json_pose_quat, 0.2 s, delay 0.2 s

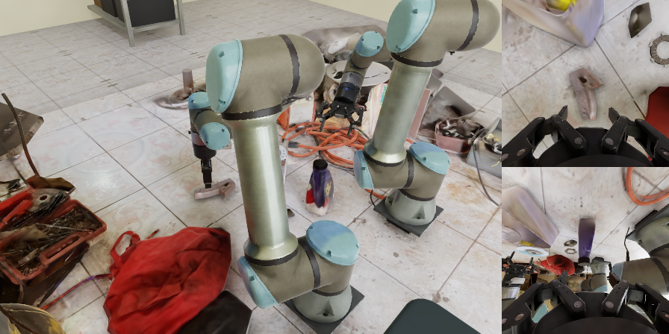R 290 -177 239, -32 77 -55, -93 -36 3, 88. L 550 166 71, 1 -1 -100, -82 57 -1, 87. Camera -252 719 884, 57 -54 -62, -68 -73 1
{"right": {"position": [0.290, -0.177, 0.239], "rotation": [0.257, -0.722, 0.504, 0.398], "gripper": 0.088}, "left": {"position": [0.550, 0.166, 0.071], "rotation": [0.002, -0.465, 0.885, -0.007], "gripper": 0.087}}

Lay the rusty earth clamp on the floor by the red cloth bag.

{"left": {"position": [0.553, 0.179, 0.056], "rotation": [-0.002, -0.501, 0.866, -0.002], "gripper": 0.088}}
